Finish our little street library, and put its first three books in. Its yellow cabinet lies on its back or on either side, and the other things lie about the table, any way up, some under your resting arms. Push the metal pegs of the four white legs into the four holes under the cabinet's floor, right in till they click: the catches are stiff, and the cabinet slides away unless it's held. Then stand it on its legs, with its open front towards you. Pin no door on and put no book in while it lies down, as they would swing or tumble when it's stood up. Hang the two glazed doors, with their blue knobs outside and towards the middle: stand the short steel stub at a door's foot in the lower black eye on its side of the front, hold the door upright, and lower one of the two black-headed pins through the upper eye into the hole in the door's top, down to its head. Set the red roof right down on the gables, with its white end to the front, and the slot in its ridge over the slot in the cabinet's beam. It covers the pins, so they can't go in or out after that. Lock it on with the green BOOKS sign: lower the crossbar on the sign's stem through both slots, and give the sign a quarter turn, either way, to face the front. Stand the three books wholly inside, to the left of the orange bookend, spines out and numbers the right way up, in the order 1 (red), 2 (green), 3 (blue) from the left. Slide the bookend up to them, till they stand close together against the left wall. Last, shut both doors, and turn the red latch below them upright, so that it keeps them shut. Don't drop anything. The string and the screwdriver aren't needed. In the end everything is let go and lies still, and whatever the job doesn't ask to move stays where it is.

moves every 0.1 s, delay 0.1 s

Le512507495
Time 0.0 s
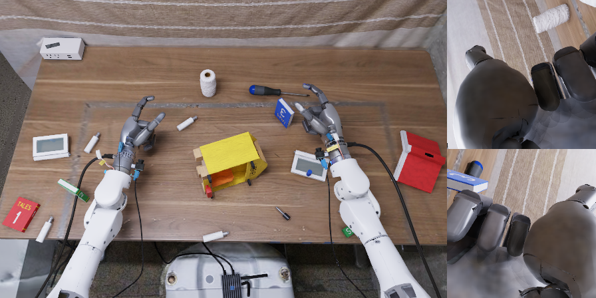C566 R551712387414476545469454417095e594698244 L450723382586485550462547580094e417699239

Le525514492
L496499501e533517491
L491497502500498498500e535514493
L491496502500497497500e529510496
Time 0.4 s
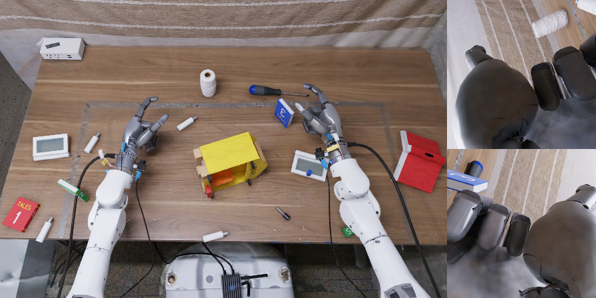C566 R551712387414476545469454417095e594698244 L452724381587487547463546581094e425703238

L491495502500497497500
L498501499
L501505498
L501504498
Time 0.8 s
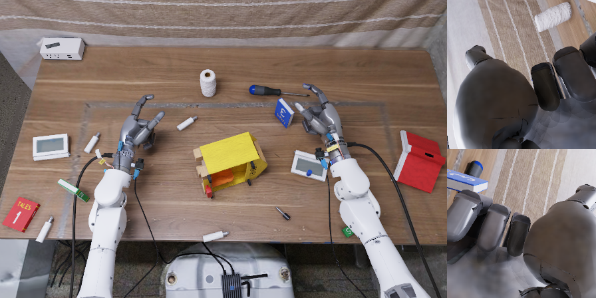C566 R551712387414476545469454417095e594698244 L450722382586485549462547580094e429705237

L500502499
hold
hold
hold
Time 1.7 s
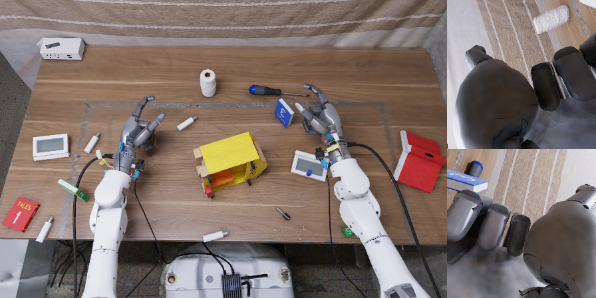C566 R551712387414476545469454417095e594698244 L451722382586486548462545581094e434706238

L494487506503499499500e538503510
L491498503500497498500e540502508
L491507499497497497500e535500506
L493508498497498497500e524499504
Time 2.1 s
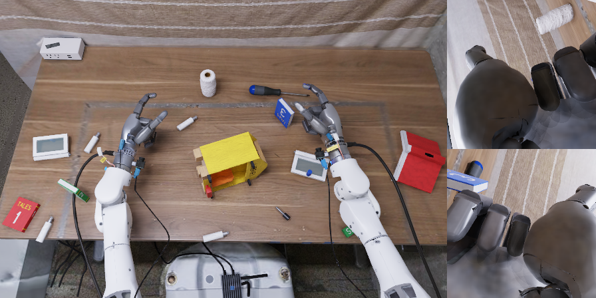C566 R551712387414476545469454417095e594698244 L452722382587487548462546581094e446706241

L493502500499498497500e511499503
L495498501
L499498501
hold
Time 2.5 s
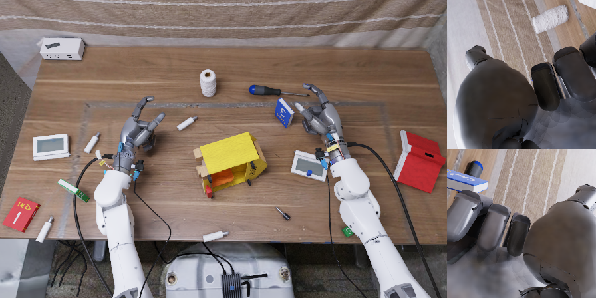C566 R551712387414476545469454417095e594698244 L450723382585485550462547580094e450706241

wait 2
L514494496502504506490
L527489492503507511490
L529489491502508510500
L529490491502508511500
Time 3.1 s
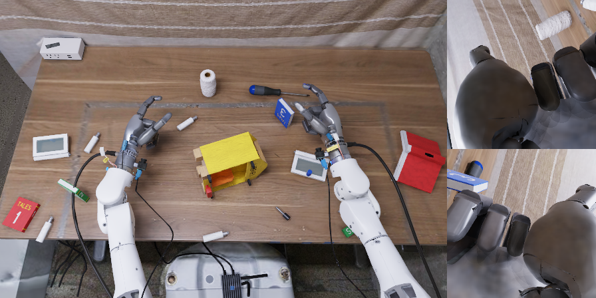C566 R551712387414476545469454417095e594698244 L458720380590493543463542583084e450707240

L531490490502509513500e490503491
L529489491502508511500e490502492
L530490490502508511500
L533490489503509512500
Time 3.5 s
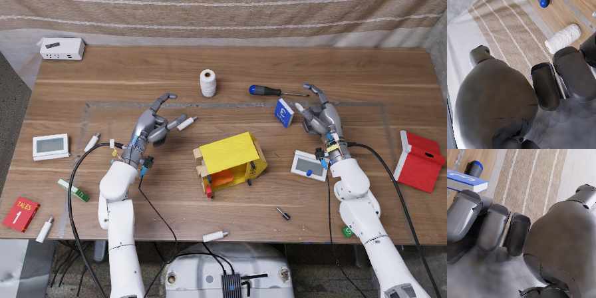C566 R551712387414476545469454417095e594698244 L468716377594507534466534588084e448707237

L529490490503508510500
L530490491502508511500
L533490490502509513500
L530488490503508510500
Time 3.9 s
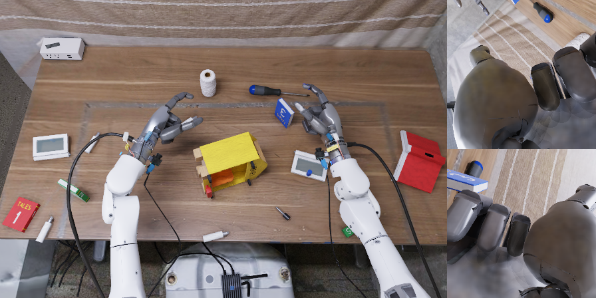C566 R551712387414476545469454417095e594698244 L480712374595522523472527592084e447707237

L529488489503508511500
L531490488503509514500
L526489490503507510500
L526490488503508511500
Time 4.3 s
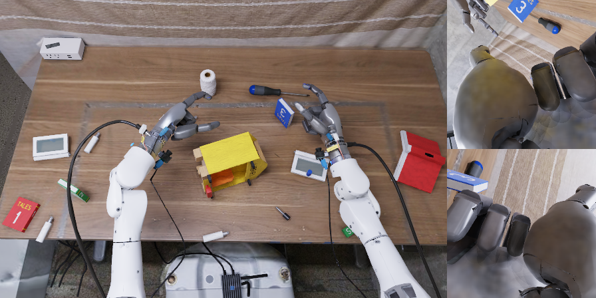C566 R551712387414476545469454417095e594698244 L491708370592535514478520595084e445707238

L527495483504509515500
L530492479506511517500
L529493477505511517500
L527495477505511517500
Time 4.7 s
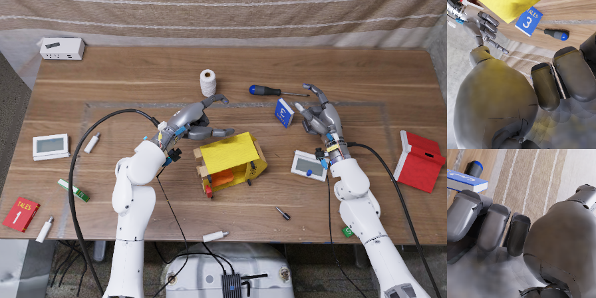C566 R551712387414476545469454417095e594698244 L501707363583555505487511598084e442707239

L527494477506511517500
L527495477506510517500
L527495476506510517500
L526497477506511517500
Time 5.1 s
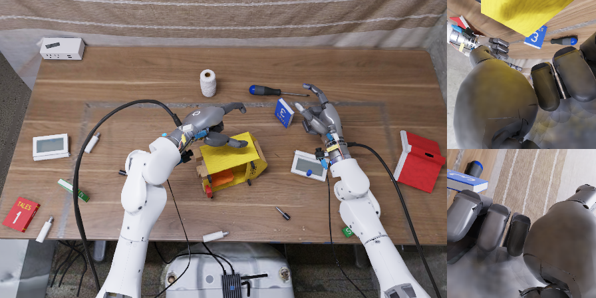C566 R551712387414476545469454417095e594698244 L511706355567574499498503600084e439705242

L524499479506511517500
L519503482506510517500
L516506483507510517500
L512510485508510517500
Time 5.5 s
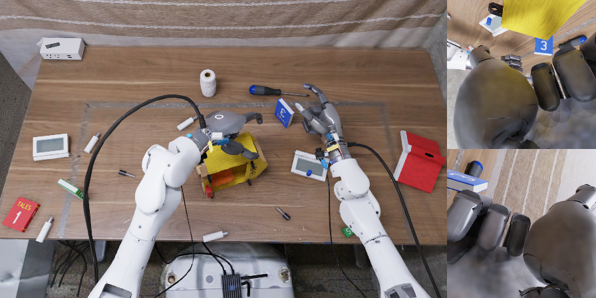C566 R551712387414476545469454417095e594698244 L518707348547588498511496599084e437704247

L510512486508510517500
L508513487507509518500
L509513487507509518500
L509513487508510517500
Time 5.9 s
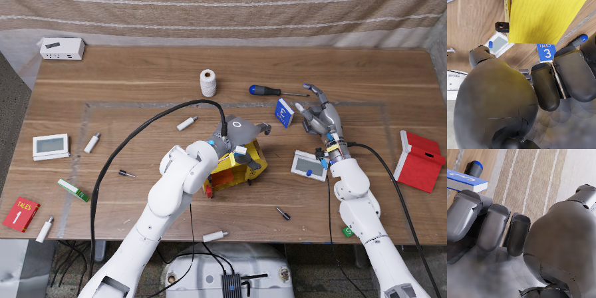C566 R551712387414476545469454417095e594698244 L521712344524597503524491597084e435701251

L509514487508510517500
L506513488508509517500
L506511488508509517500
L504509489509509517500
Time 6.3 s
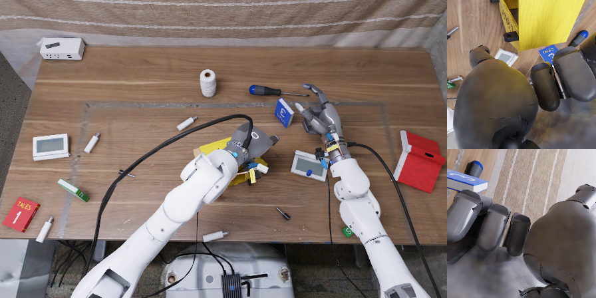C566 R551712387414476545469454417095e594698244 L523717340501599512538489592084e434699255

L503508489510509516500e494492512
L501507490510509516500e493492511
L499507490510509517500
L500506491510509516500
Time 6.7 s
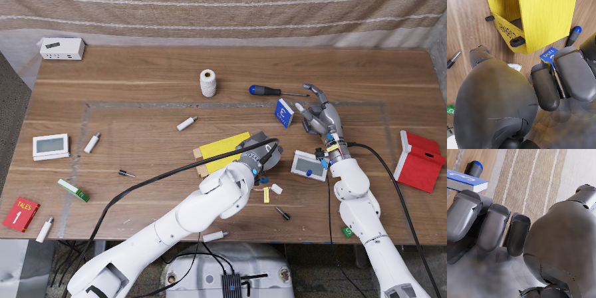C566 R551712387414476545469454417095e594698244 L523719337480595526550487585084e433697259

L500507490510509516500
L499508491510508516500
L500509492510508516500
L500511494511509515500
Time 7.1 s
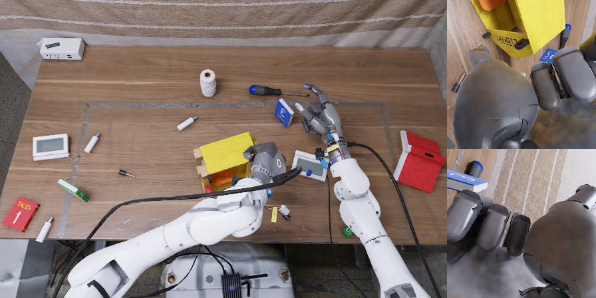C566 R551712387414476545469454417095e594698244 L522721335464583542562488578084e433695261

L501513496512509515500
L500516497512509515500
L502517497511509514500
L500518498511509514500
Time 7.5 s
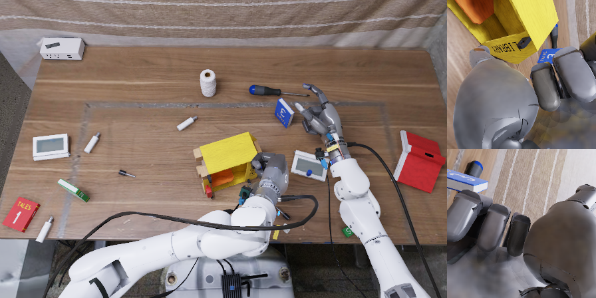C566 R551712387414476545469454417095e594698244 L522725335454566560572489568084e432695262

L500518499512509514500e500504493
L500518497512509514500e500506491
L501520493511508514500
L503519491512509513500
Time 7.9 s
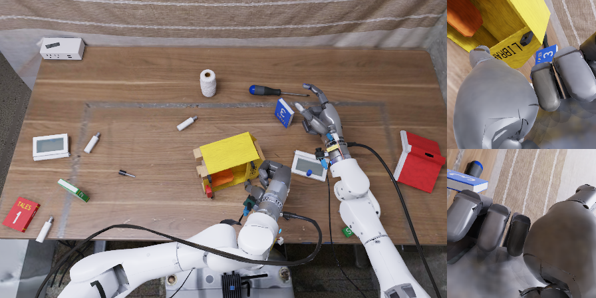C566 R551712387414476545469454417095e594698244 L522729335451544575581492558084e432696260

L504518490513510512500
L504516488513510511500
L504515487513510511500
L503512491507506507500
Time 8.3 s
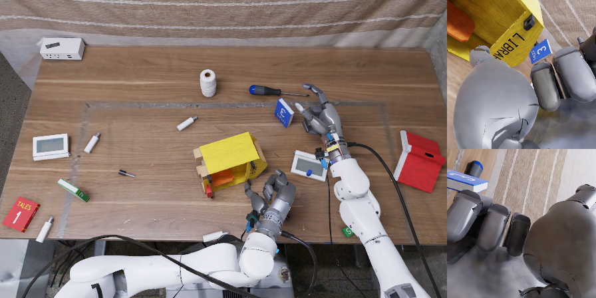C566 R551712387414476545469454417095e594698244 L525732333457520588589494545084e430696259

L502513493507506507500e498502495
L502508496511507508500e497502496
L500512494506505506500
L499512497504504505500
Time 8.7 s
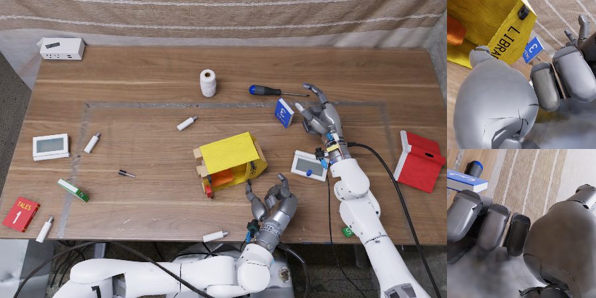C566 R551712387414476545469454417095e594698244 L526736330463507592593498538084e430697258

L499505504506504505500
L496506506504503504500
L496505507502502502500
L497502506
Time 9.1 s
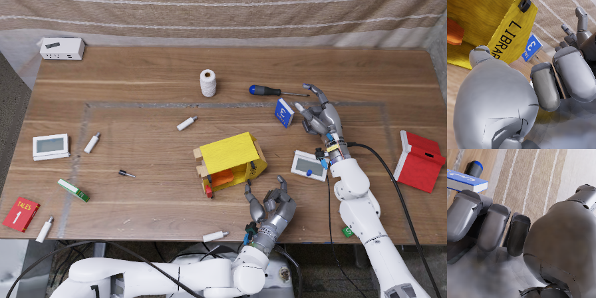C566 R551712387414476545469454417095e594698244 L526737332466500594594499534084e429696258

L497502503
L498502501
L498502500
L499502500
L499502500
hold
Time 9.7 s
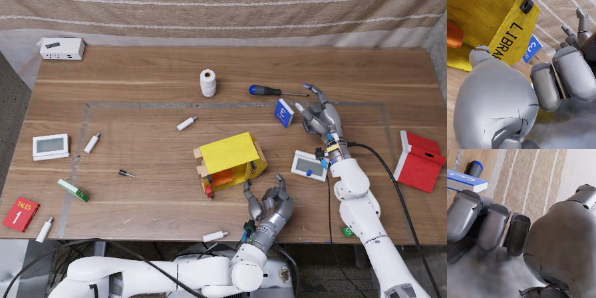C566 R551712387414476545469454417095e594698244 L525737333467500594594500533084e428695259

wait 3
L497500508
L495501515
L493500518
L495499513
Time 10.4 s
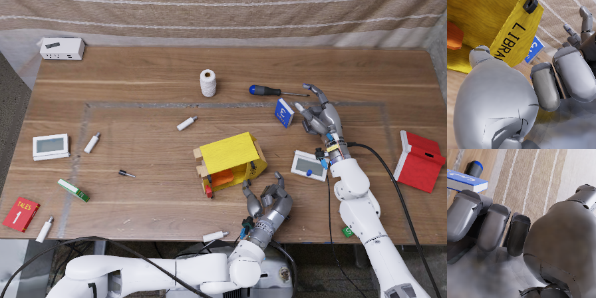C566 R551712387414476545469454417095e594698244 L524738337467500594594500533084e427695260

L496499510
L497499509
L496499510499500500500
L497499509
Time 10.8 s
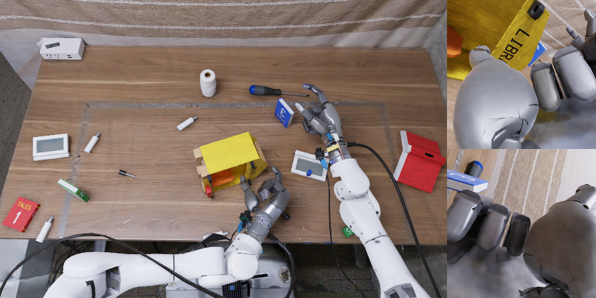C566 R551712387414476545469454417095e594698244 L522738340467501594594501533084e427694261

L498498507
L498498507
L497499508
L498499506
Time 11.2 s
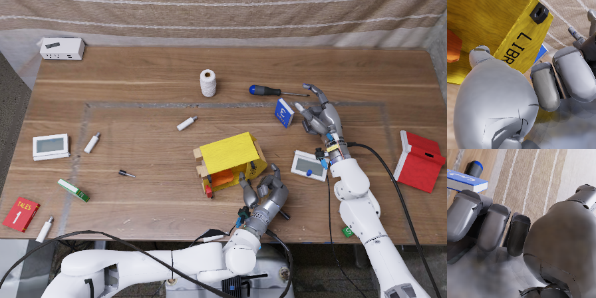C566 R551712387414476545469454417095e594698244 L522738343467501595595500533084e426693262

L499499503
hold
hold
L500499500500500500460
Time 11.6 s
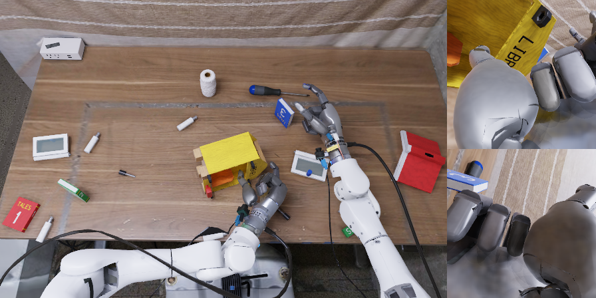C566 R551712387414476545469454417095e594698244 L521738343467501594594501533084e426693262

L500499500500500500460
L500499501500499500460
L500499501500499500460
L500499500500500500460
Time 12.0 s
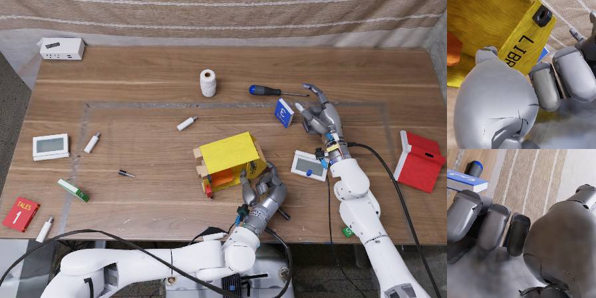C566 R551712387414476545469454417095e594698244 L521738343467501594594501533063e426693262

hold
hold
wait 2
R496505493502495494460 L500495500495500498490
R493510485504491488460 L499490499489500496490
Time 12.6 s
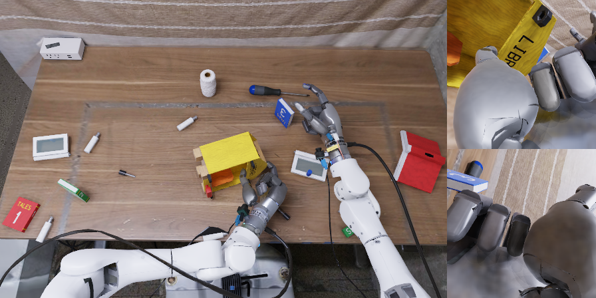C566 R550713385412478542470456415070e595697244 L521737343467504594594501533063e425692263

R494513483505490485472 L498487500485500495490
R493514483505489485490 L498486500485501495490
R493513483505489486495 L498486501485501495490
R493513483505489486500 L498487502485501495490
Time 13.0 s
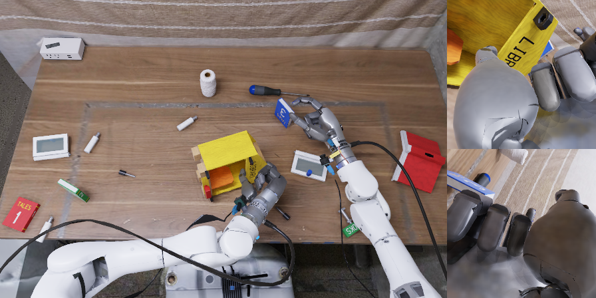C566 R547718378404494527476469408042e599695246 L520734342468527591594501533063e421688265

R493513483505489485500 L497487503485500495490
R493513483505489485500 L497488504485500495490
R493511484505489485500 L497489504485500495490
R492512483505489485500 L496490505485500495490
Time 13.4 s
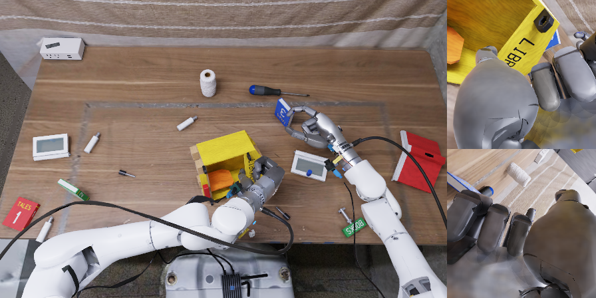C566 R543723371402514511486480403042e602692248 L520731342472550582595501532063e417683269

R493511483505489486500 L496492506485500495490
R492512483505489486500 L495493507485500495490
R492511484505489485500 L494495508485500495490
R492510483505489485500 L494497508485500495490
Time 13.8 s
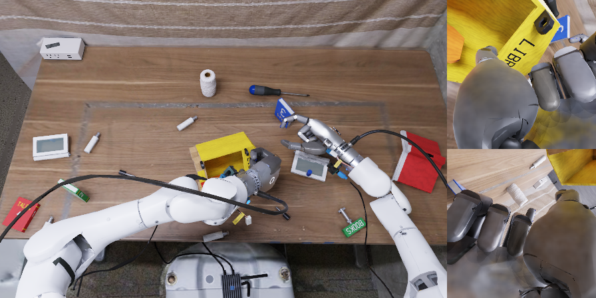C566 R540728363406534498499489401042e605688250 L519729342478570568595501530063e416678273

R492509483505489486500 L494499508485499496490
R491510482505489486500 L494501507484499496490
R490510482506488486500 L495503506484500496490
R490509482506488486500 L495505505484500496490
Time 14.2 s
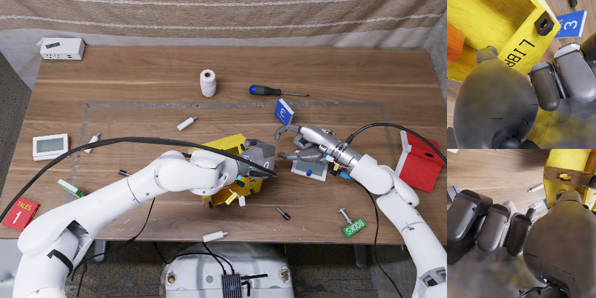C566 R537733356416553487513496401042e607685252 L517729343483585550595501530063e416673277

R489509484505489487500 L496508503483500496490
R489510485504490488500 L496510502484500496490
R492506490503494493500 L497509500489500498490
R492506493502496495500 L498511497489501498490
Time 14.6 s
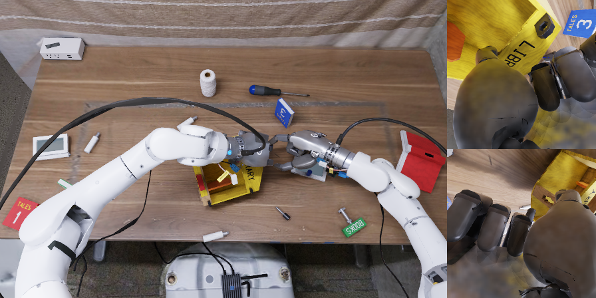C566 R534737350428566481525499403042e609683253 L516730346489594534595500531063e418669281

R492508493502497495500 L498513495487501497490
R492508493501497496500 L497513495488501498490
R494506495 L497516494487501498490
R495506497500499499500 L497518492486502498490
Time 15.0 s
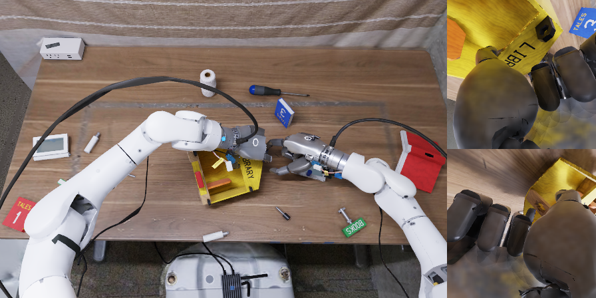C566 R532740348432570480529500404042e609683252 L515731347495598520595499531063e422666284

R494505498 L497519492487501499490
R496503498 L497520490488501499490e517500506
R498501499 L497521489489502499490
L497520488491502500490
